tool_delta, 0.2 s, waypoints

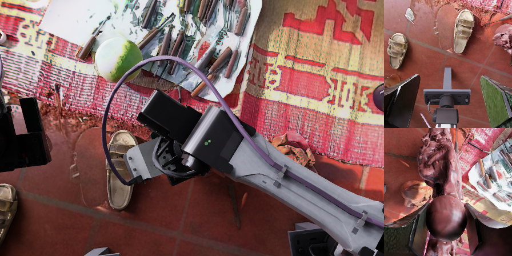R 6 693 72, -24 97 -2, -39 -8 92, 49. L -287 582 59, -4 92 39, 99 0 11, 86. Camera 1090, 0 99 15, 100 0 0

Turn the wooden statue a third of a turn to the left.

R502502498499501500462 L500500500500500500501
